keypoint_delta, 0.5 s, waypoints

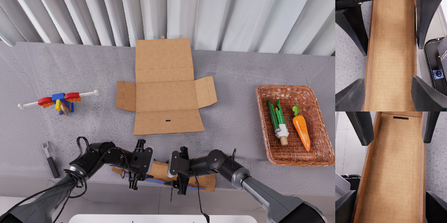R 4 827 215, -68 73 4, 9 3 100, 70. L -54 792 223, 57 82 3, -14 14 -98, 48. Camera 854, 0 87 49, 100 0 0

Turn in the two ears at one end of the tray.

R502499506500505515503499506 L457494509456522475464522522
